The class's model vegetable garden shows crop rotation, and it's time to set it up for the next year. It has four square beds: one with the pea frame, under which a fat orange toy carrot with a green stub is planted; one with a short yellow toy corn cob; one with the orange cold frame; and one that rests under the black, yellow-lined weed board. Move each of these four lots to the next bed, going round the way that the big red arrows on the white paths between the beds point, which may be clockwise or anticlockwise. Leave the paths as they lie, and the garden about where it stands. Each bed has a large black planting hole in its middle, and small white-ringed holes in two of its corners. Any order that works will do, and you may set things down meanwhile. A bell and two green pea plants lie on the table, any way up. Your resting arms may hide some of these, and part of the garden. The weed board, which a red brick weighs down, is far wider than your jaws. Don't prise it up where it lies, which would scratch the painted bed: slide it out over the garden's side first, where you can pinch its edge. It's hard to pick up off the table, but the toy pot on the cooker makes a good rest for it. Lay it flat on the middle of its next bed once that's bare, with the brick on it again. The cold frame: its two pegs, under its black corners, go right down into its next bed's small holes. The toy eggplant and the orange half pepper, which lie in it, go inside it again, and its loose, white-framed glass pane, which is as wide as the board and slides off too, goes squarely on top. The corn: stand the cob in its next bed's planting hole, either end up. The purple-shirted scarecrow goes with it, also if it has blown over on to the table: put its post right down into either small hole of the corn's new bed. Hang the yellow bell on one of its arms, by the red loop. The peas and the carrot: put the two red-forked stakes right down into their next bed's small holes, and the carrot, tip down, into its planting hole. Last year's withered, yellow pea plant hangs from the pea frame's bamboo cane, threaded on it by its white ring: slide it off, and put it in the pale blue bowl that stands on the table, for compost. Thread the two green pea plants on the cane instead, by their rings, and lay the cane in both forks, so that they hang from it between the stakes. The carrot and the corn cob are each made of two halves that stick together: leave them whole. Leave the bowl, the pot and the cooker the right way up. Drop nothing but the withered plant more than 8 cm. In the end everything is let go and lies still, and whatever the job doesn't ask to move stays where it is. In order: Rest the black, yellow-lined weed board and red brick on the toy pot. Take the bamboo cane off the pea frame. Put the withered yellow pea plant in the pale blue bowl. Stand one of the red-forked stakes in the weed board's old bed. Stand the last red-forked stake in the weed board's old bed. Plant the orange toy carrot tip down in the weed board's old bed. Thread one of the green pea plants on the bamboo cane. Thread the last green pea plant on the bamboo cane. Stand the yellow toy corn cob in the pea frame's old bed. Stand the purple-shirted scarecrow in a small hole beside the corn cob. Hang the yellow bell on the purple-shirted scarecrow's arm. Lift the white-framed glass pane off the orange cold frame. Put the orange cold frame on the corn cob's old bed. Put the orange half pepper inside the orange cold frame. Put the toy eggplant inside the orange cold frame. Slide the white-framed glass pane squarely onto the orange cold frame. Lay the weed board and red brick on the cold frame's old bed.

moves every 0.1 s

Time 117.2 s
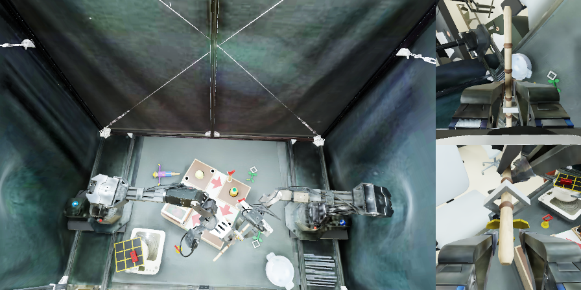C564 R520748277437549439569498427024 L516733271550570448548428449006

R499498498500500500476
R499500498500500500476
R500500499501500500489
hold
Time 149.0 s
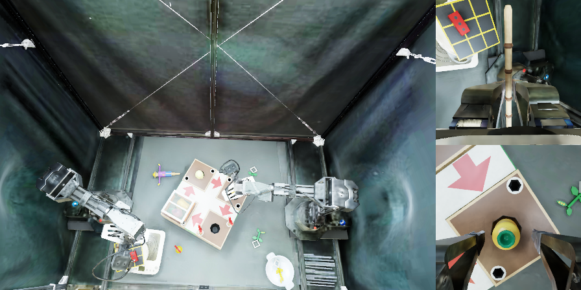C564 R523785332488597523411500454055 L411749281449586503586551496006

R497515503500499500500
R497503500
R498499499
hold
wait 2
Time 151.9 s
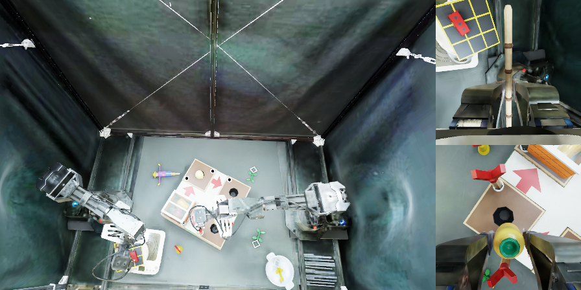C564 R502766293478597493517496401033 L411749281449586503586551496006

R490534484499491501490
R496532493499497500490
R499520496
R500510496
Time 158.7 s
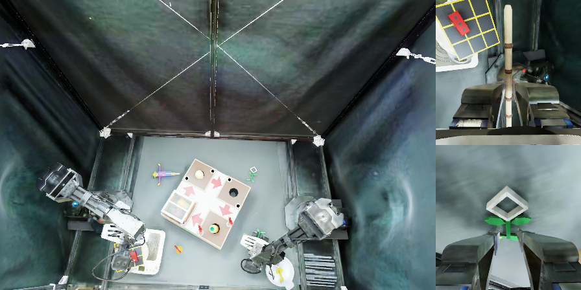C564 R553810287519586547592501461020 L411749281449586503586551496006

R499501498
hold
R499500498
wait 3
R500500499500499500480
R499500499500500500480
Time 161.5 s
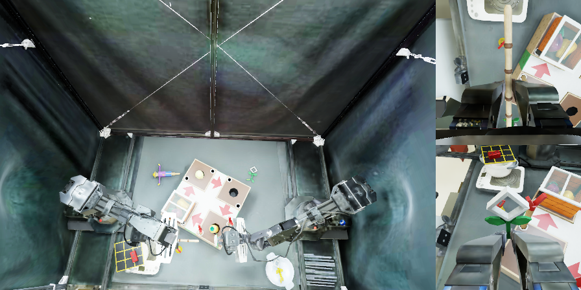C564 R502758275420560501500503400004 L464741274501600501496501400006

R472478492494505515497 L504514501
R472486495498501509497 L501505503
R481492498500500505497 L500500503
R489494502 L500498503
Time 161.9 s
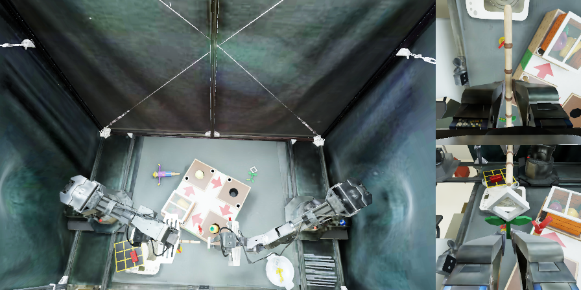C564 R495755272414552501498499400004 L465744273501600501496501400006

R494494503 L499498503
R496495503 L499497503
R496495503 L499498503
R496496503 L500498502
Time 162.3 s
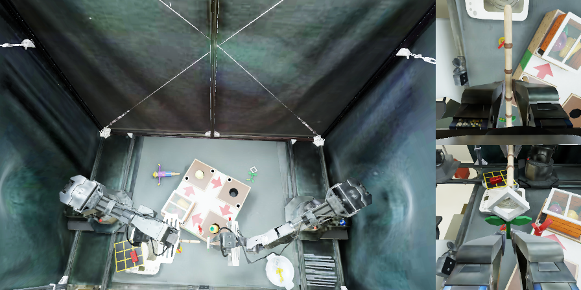C564 R494754272414551501498500400004 L465744274501600501496501400006

R497497503 L500498502
R498497501 L500498501
hold
hold
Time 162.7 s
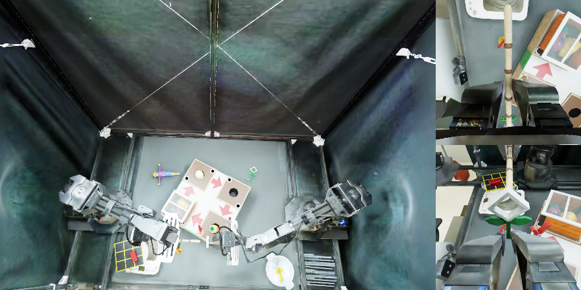C564 R494754273414550501498499400004 L465744274501600501496501400006

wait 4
R493502502499501500497
R485503502499502501497
R481502503499503502497
R481502502
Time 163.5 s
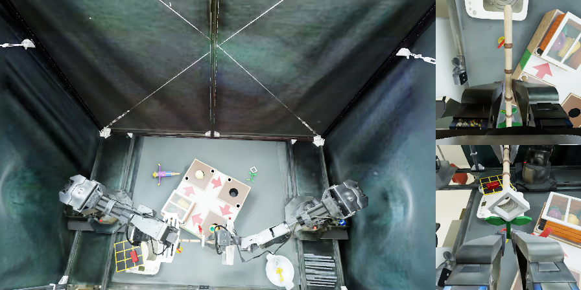C564 R490754273413549503495498400004 L465744274501600501496501400006

R480500501
R480499500
R481499501
R481499501
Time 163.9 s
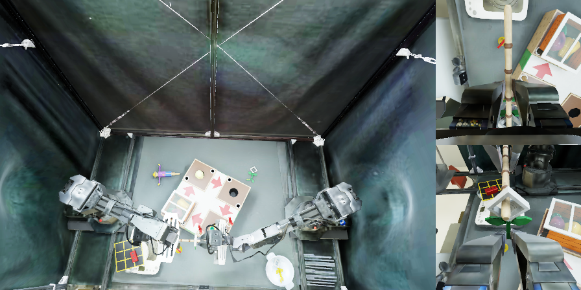C564 R482755274413549503495497400004 L465744274501600501496501400006

R481499501
R481500501
R483501500
R486503498
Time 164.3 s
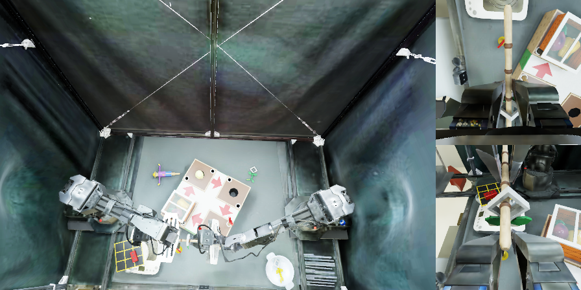C564 R475755274413549503495497400004 L465744274501600501496501400006

R492501498
R497500499
R499498500
hold
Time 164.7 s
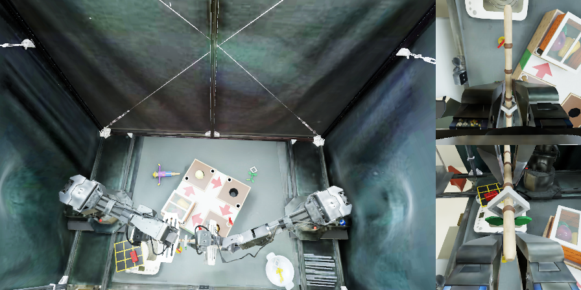C564 R474756273413549503495497400004 L465744274501600501496501400006

R500498501
hold
hold
hold
hold
R500498500
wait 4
R500500500500500500515
R500500500500500500515
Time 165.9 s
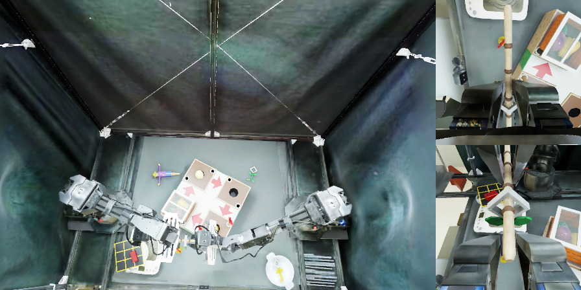C564 R474756274413549503495498400011 L465744274501600501496501400006

R500499501500500500510
hold
R510500499
R520501499
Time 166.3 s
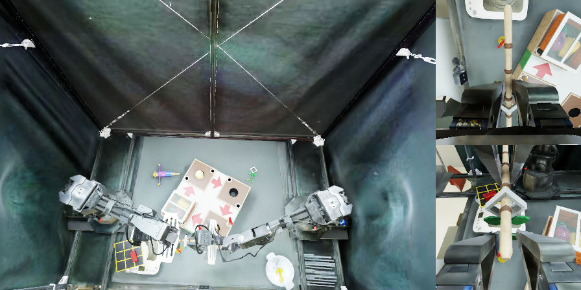C564 R475756275413549504494498400017 L465744274501600501496501400006

R532494498
R538488495
R541493513494509495500
R541503535488519489500
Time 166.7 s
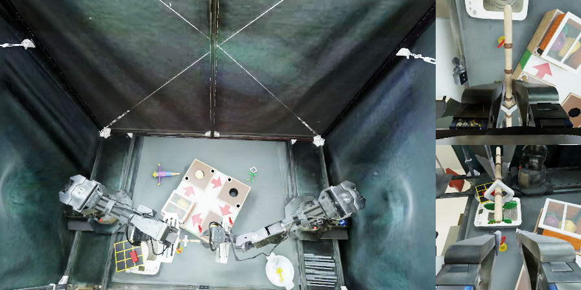C564 R487751277414551507487493401017 L465744274501600501496501400006

R543519552484527485500
R544529559482530484500
R546535562481532483500
R547536561480532484500
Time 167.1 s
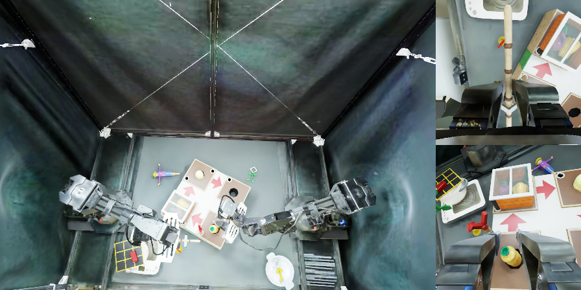C564 R502758297430568523451478416017 L465744274501600501496501400006

R547537562480532483500
R547537561480532483500
R547537561480532483500
R547537559481532483500
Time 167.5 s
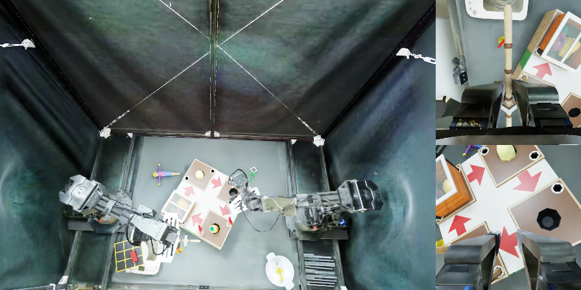C564 R518767320454584528418472450017 L465744274501600501496501400006

R548537558480531483500
R548537557480531483500
R548538558479532483500
R548538556479532482500
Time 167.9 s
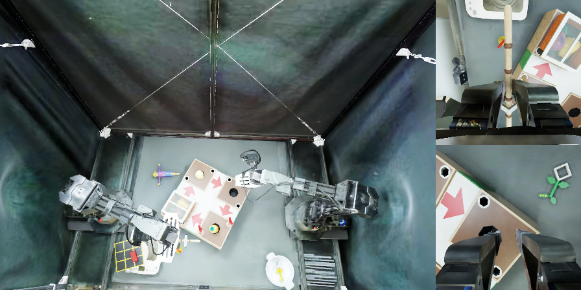C564 R535778341481596519402482492017 L465744274501600501496501400006

R545538554480531484500
R542539552481529485500
R528546535486520490500
R516553518491511494500
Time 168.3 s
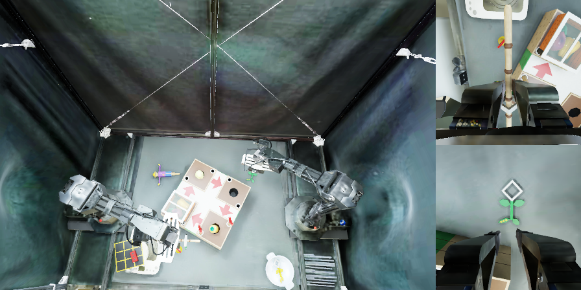C564 R548790357498600503404497526017 L465744274501600501496501400006

R504547503495503497500
R504540497497500497500
R504526496498500498500
R505516495
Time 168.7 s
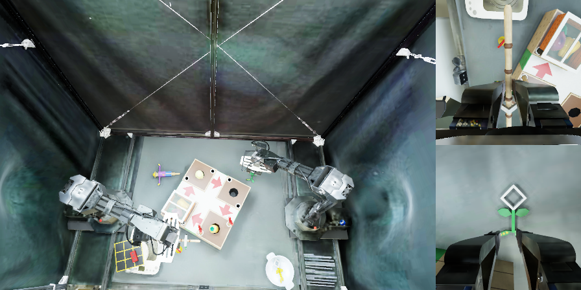C564 R547800359498600502404498527017 L465744274501600501496501400006

R505511494498500498500
R505509495498500498500
R505509495498500497500
R506509495498500497500
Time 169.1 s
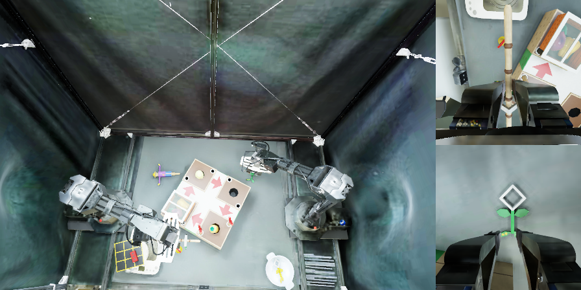C564 R548801358499600502404498527017 L465744274501600501496501400006

R504506496
R502503497
R501502499
hold
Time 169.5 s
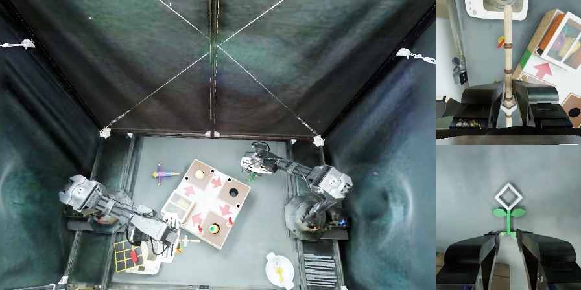C564 R549802358501600500404500527017 L465744274501600501496501400006

hold
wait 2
R500510499
R502521498499500499500
R501526498
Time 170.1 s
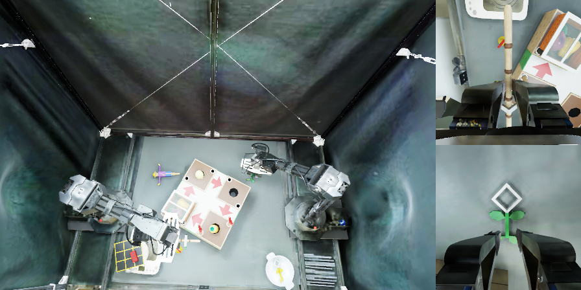C564 R549806357501600500404501527017 L465744274501600501496501400006

R501525499
R499514500
R497504501500500501500
R498499501
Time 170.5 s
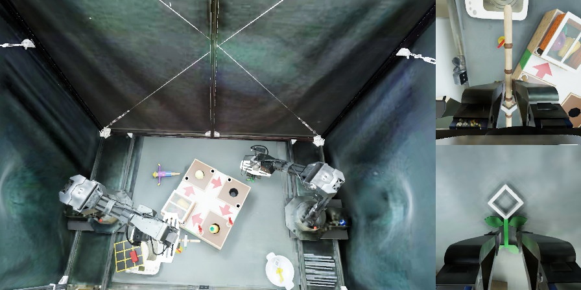C564 R549811357502600499404502527017 L465744274501600501496501400006

R498499501
R498499501
R498499501
R498499501
hold
R498499501501500501483
R499499501501500501483
R500499500500500501494
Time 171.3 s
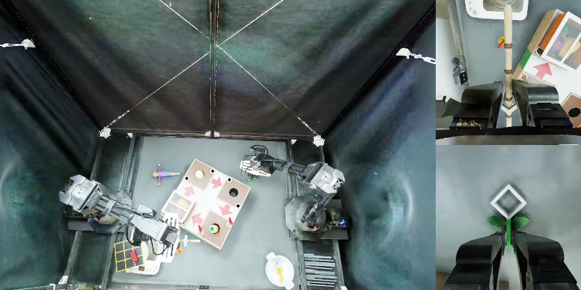C564 R549811357501600500404501528004 L465744274501600501496501400006

hold
hold
hold
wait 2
R498489501502498501497 L500492501
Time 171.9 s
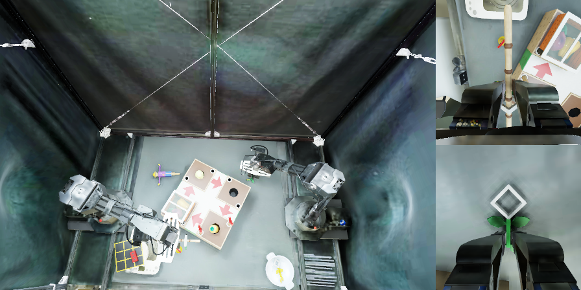C564 R549811357500600499404500527004 L465744274501600501496501400006

R496479503503497502497 L499483501
R479476511513487509497 L499478506498489500495
R463477519522477515497 L500479513496477500495
R448473518529469520497 L502484523493461498496
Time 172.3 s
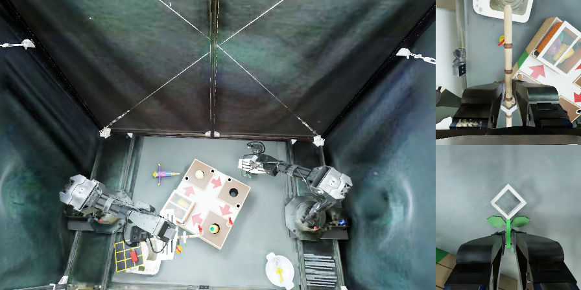C564 R541804362487598516401485508004 L465737277502600498515498401005

R443469513531466521497 L502488531491449497496
R442460504532466522497 L500490536491442494496
R442455496531466522497 L500492537491439493496
R443448485531466523497 L500494537492438492496
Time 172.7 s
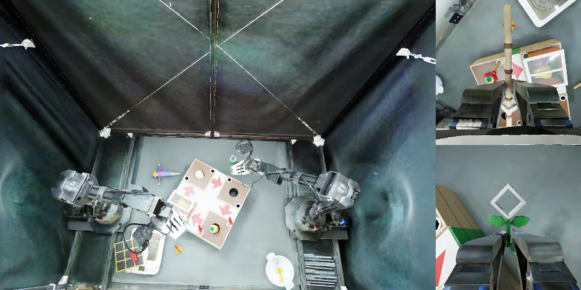C564 R524793364456582536412468464004 L466733287511599493571487431005

R446445477530467523497 L501495538494438491496
R452442468529468523496 L501495540497438490496
R458441462528470523497 L501495539499439489496
R465442454527471523496 L501495539502439490496
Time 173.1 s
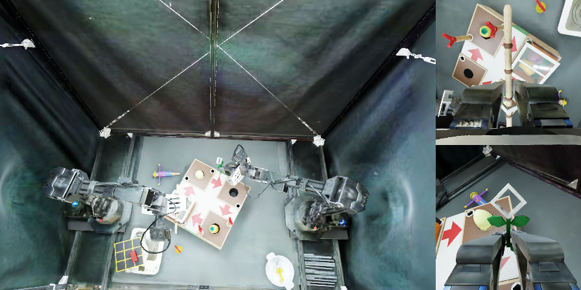C564 R506771354419547535448471419004 L466730303527596506595473513005

R471442449525472523497 L500495540504439490496
R479444446523474523497 L500495540506441492495
R486447443522475522496 L501495537507443493496
R492454447518479520496 L501495534508448495496
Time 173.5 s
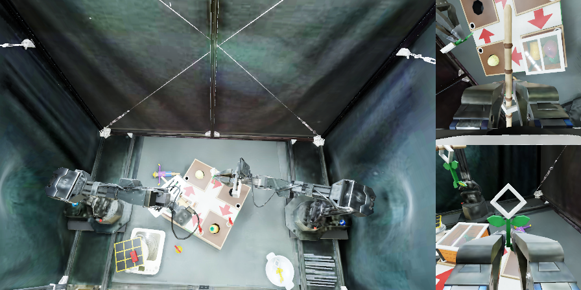C564 R499752336402515516483489402004 L466728316521592532558462572005

R496460453515482518496 L501494531508452496496
R491476469509488511497 L501494528508457497496
R483487482504493506497 L500495527508461498496
R485496493501497503497 L501503521506471499496
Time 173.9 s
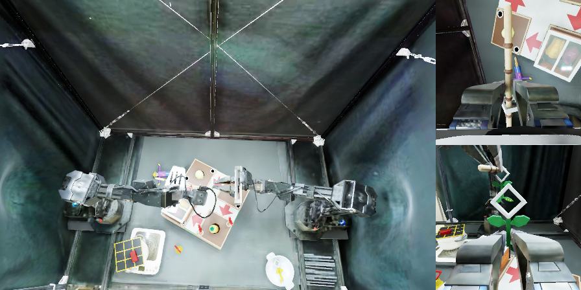C564 R496744326400502503497499400004 L465727325504588547515453587005

R490496497 L500513516504478500496
R493497499 L502518510503488499496
R494498498 L501519506502495500496
R494497499 L502514504
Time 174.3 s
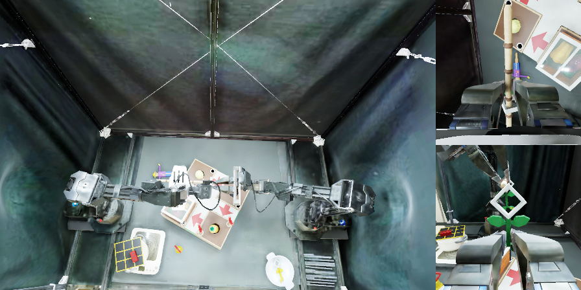C564 R495744326400501503497499400004 L466732327497587549503451587005

R494499499 L500506503
R496498499 L500502503
R498498499 L499501503
L499501503
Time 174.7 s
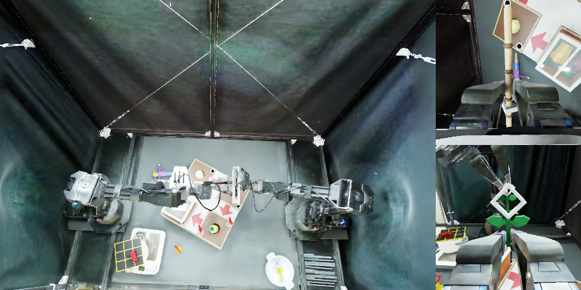C564 R494743326400501502498499400004 L466733327497587549503451587005

L499501503
L500500503
L499500502
hold
